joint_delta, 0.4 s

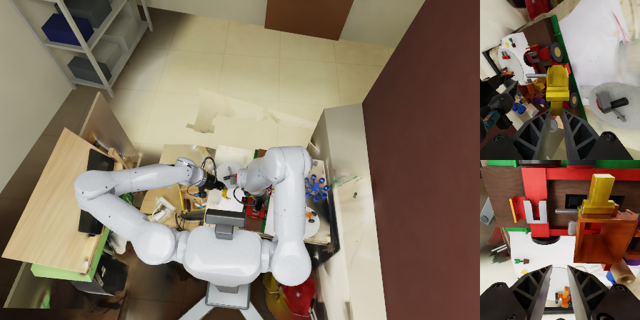R joints 37 -97 -69 -112 105 38 12, 301 -146 121, -3 -34 -94, 100 -9 0, 16. L joints -11 -26 32 -124 48 -29 -15, 330 47 198, 13 -62 -77, 40 74 -54, 11. Camera -155 -47 1355, 48 3 -88, 10 -99 2

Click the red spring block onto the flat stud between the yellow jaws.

R500497498502499498503499 L485457493532641418591489
